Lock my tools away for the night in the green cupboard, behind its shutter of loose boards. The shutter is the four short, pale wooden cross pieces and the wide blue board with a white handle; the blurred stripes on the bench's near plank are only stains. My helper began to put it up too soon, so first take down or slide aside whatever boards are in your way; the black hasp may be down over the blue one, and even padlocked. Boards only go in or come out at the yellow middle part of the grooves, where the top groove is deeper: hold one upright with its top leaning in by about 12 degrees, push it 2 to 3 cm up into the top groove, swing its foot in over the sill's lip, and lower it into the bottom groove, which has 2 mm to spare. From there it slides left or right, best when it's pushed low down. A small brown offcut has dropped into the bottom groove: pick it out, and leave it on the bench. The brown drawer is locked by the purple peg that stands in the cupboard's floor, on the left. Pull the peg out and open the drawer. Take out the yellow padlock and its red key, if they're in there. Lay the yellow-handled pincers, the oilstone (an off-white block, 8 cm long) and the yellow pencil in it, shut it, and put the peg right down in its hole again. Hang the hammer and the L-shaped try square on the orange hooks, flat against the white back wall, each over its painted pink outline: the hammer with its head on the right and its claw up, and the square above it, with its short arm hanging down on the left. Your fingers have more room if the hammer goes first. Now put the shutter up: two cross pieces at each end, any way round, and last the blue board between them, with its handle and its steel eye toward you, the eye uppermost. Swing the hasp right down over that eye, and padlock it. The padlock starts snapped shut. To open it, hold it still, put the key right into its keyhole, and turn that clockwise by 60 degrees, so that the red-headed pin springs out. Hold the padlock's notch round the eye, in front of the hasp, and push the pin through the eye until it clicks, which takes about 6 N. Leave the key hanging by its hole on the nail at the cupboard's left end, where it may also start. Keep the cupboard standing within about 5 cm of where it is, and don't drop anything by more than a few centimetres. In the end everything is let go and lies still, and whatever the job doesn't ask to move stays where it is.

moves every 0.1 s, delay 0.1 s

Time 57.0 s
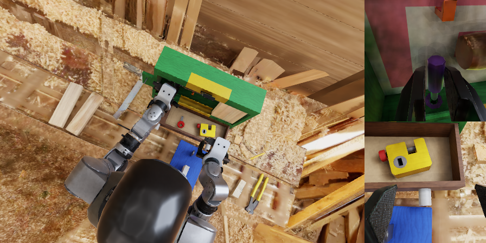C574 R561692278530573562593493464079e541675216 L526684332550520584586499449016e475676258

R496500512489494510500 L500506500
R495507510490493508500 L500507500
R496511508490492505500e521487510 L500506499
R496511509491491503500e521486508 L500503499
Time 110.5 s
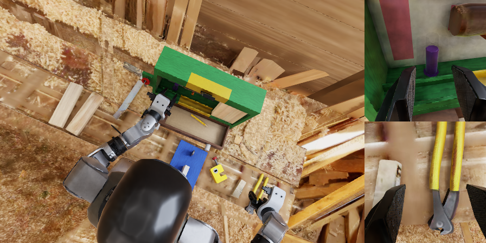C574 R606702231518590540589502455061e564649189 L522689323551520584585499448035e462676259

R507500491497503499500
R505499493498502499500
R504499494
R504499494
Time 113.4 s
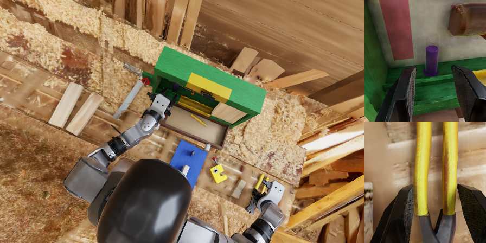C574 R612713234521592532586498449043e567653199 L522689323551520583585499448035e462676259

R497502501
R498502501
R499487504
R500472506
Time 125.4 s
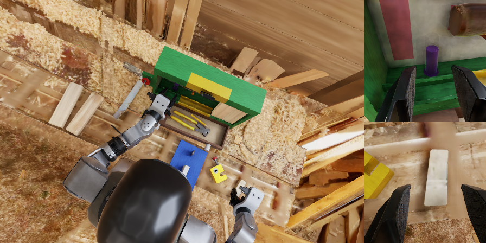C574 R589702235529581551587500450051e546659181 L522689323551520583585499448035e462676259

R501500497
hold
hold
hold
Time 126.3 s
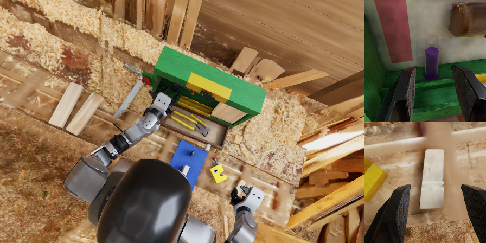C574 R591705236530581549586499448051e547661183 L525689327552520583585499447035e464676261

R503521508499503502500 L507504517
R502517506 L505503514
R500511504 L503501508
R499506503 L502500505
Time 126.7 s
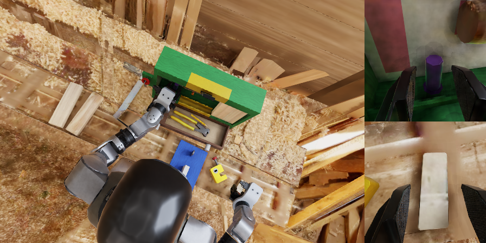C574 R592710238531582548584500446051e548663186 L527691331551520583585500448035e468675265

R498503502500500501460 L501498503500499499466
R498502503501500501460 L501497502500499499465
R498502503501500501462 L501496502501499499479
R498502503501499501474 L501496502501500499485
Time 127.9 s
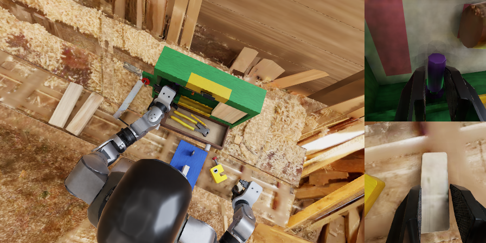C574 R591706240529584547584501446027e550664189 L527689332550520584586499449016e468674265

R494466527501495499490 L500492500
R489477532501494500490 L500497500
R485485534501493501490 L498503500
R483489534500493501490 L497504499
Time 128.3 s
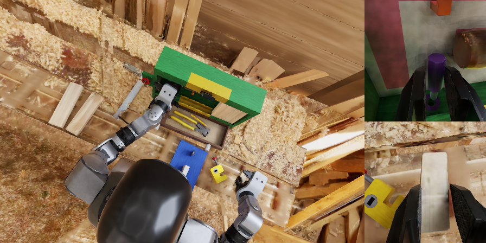C574 R588697251525583550587502452027e555664196 L528686332552518584585499448016e468674266

R481490535500492501490 L497504499
R481491536500493501490 L497504500
R480493537500493501490 L498505499
R479495539501494501490 L498505499
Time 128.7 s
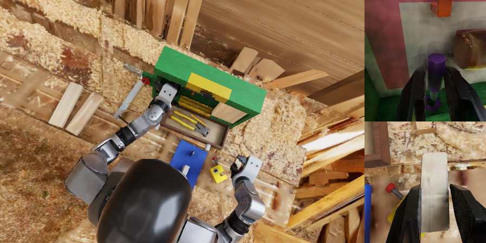C574 R582694263521583551591503459027e558666206 L528686332552519584585499448016e468674266

R480496538501494500490 L498503499
R480498538501495500490 L499502499
R482500538501496499490
R482501536501497498490
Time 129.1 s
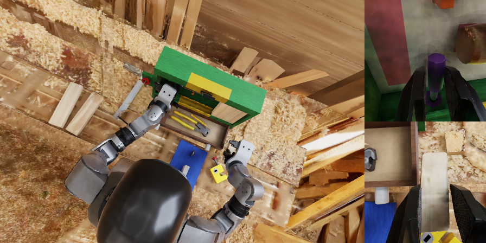C574 R575694276517583553593503465027e559666215 L527686332551520584585499448016e468674266

R490499526
R494498522501500497490e505495511
R495497521501500497490e508493508
R491496523
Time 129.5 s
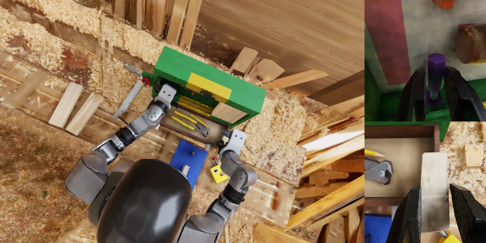C574 R572696282520584551594499466027e558667221 L527686332551519584585499448016e468674266

R491496521503499500490
R494495517503500499490
R496495515503500499490
R497494514503500498490e507493504
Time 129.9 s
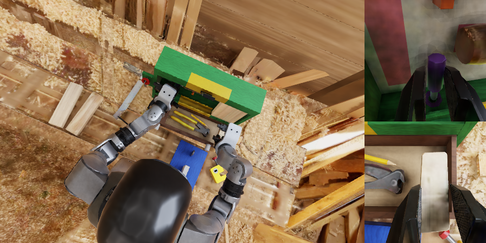C574 R569696287518584552594500467027e559665223 L527686332551519584585499448016e468674266

R499494513503500498490e510491502
R497494512503500499490
R495494513503500501490
R499492512503500500490
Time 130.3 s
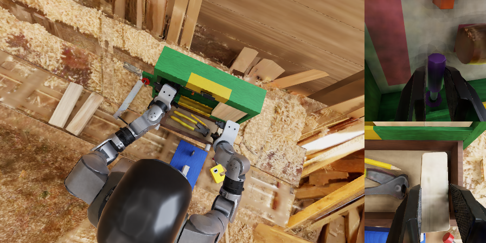C574 R568697289520583552594498467027e560664224 L527686332551519584585499448016e468674266

R498492511503500500490
R499493509504500499490
R500492508504500499490
R502492507504500499490
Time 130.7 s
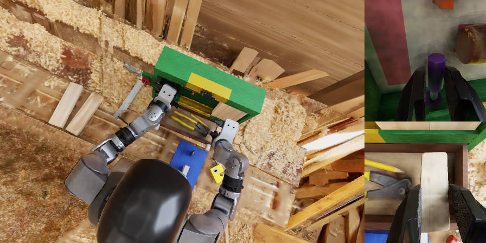C574 R567697290519583552594499467027e560664225 L527686332551519584585499448016e468674266

R501492506
R502492506
R502493505
R502495504
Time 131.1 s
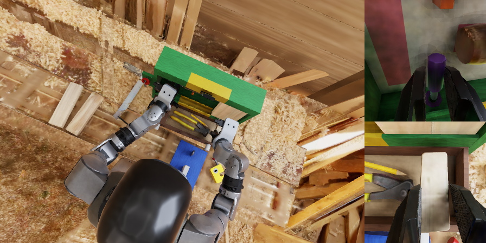C574 R567696291519583553594500467027e560664225 L527686332551519584585499448016e468674266

R501497502
R500498501
hold
hold
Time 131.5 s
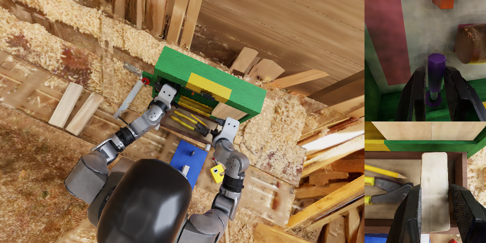C574 R568695292519582554594500467027e560664225 L527686332551519584585499448016e467674266

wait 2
R503503499499501500490 L499499501
R505506499499502501490 L498497501
R504513499 L498498500
R502518499
R500523498 L499502501
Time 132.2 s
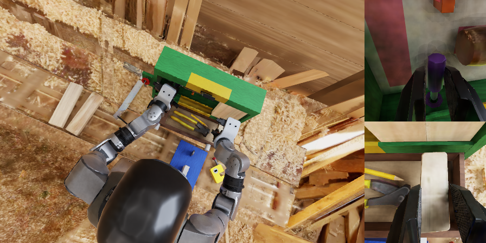C574 R569697292520582555594500466027e560664225 L527686332551519584585499448016e467674266

R500524497 L500504501
R501520498 L500505501
R500515498 L500506501
R500513498 L499504501
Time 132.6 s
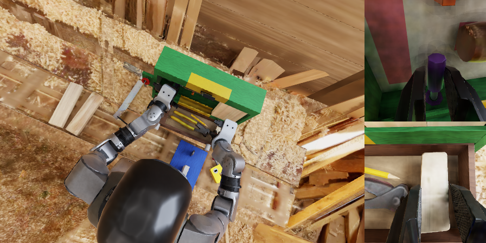C574 R569703292520582554594500465027e560664224 L527687332551519584585499448016e467674265

R499513497 L499502501
R499510497
R499507497 L499502501
R498505498499500500514
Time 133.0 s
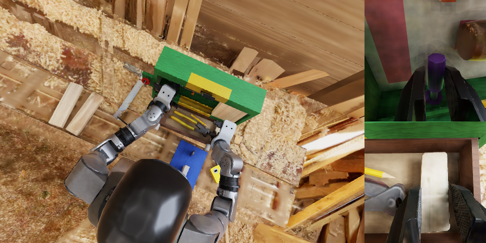C574 R569705292520582554594500465027e560665224 L527687332552519584585498448016e467674265

R498505497499500500509
R498505497499500500507
R498505497
R499504497
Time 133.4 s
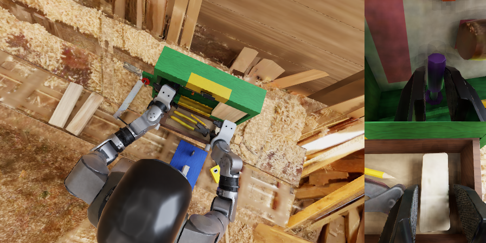C574 R569705292520581554594500465035e559665223 L527687332552519584585499448016e467674265

R499503498
R496491490
R494478482
R491470475503502500500
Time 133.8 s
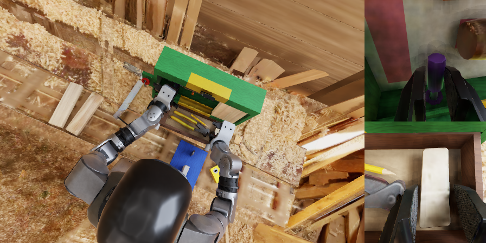C574 R568704288521583552594498465035e558666221 L527687332551519584585499448016e467674265

R489467475507502499500
R488477474514505497500
R486486475519506495500
R484503484517502494500
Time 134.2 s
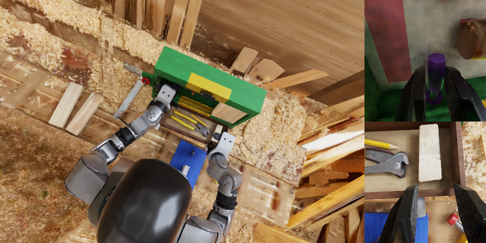C574 R564699277526577558591501459035e555668209 L527687332551519584585499448016e468674265

R482513496514494493500
R478524500509489494500
R485518499505492495500
R492508500502496497500
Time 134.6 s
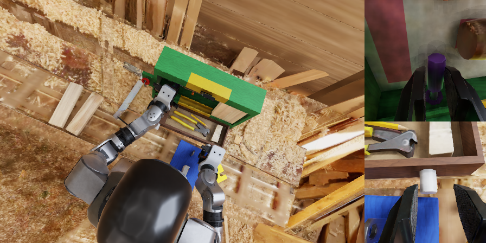C574 R558705274526568569594499465035e550669199 L527687332551519584585499448016e468674265

R501501511
R505501519
R508502525
R508504524
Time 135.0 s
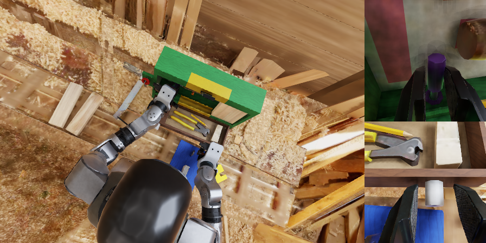C574 R560704280527566570594497466035e550670203 L527687332551519584585499448016e468674265

R509503525
R509503526
R509502526
R509502526
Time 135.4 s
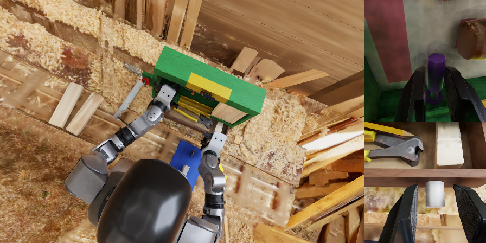C574 R563705290527567570594497466035e552670213 L527687332551519584585499448016e468674265

R510502526
R510502527
R508501522
R506501516
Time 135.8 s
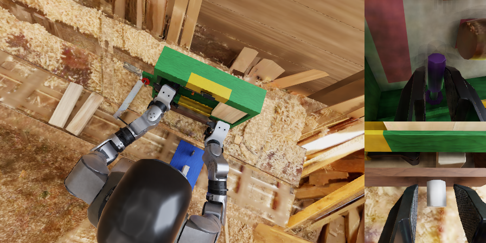C574 R567705299526567569594498466035e554669221 L527687332551519584585499448016e468674265

R504500513
R504498514
R503497511
R501497507
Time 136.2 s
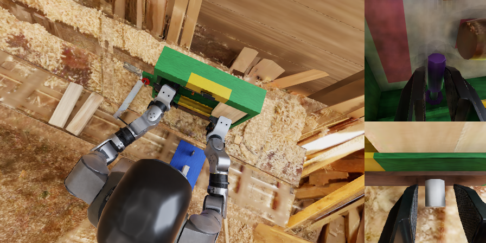C574 R568706302526568568594498466035e554668225 L527687332551519584585499448016e468674265

R500497504
R499496504
R496491499
R495486494
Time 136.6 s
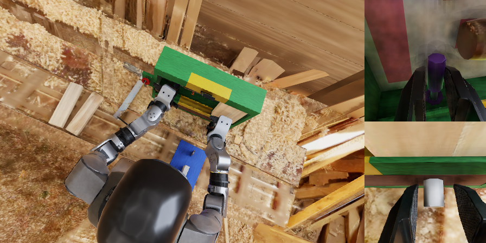C574 R569706302527568568594498465035e554668225 L527687332551519584585499448016e468674265

R494484491
R497489493e497504493
R497491494e496504495
R498492494
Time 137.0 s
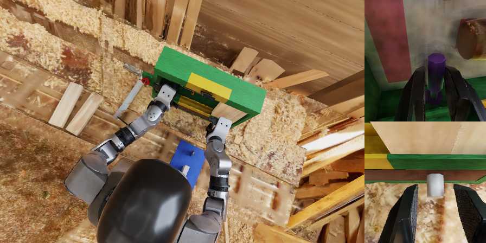C574 R567702299526568569594499466035e554669223 L527687332551519584585499448016e468674265

R499492494
R499493495
R498495495
R498495495
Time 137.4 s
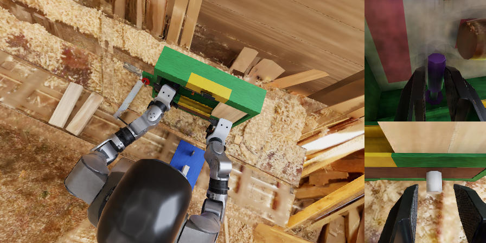C574 R566700298527567569594498466035e553669221 L527687332551519584585499448016e468674265

R498495495
R499495495
R499497496
R500498498
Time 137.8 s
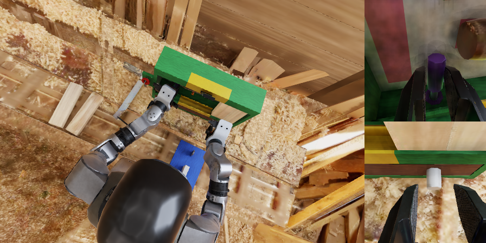C574 R566699296527567569594498466035e553670220 L527687332551519584585499448016e468674265

hold
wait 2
L500503500
L501507500
L500510500
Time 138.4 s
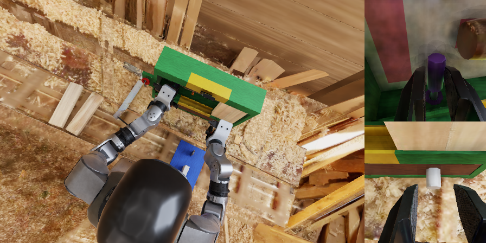C574 R566698296526567569594498466035e553670220 L527688332551519584585499448016e468674265

L500511500
L500511499
L500513499
L500507499
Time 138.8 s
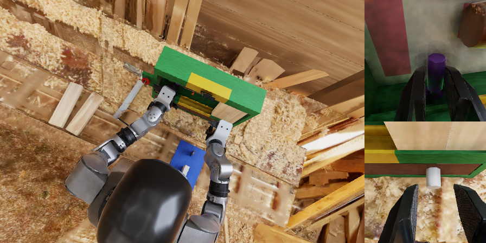C574 R566698296526567569594498466035e553670220 L527691332551518584585499448016e469674265

L500506499
L500505499498500501517
L500505499498500501517
L500504498499500501513
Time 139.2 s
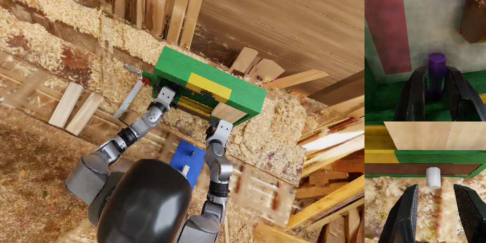C574 R566698296526567569594498466035e553670220 L526693333550521584586500449029e469674265

L504497497
L504497497
L504498498
L503498498
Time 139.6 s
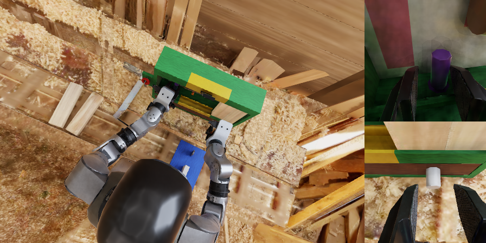C574 R566698296526567569594498466035e553670220 L526693332550520584586499449030e468675264

L495495487
L489493478
L487491474
L493491485
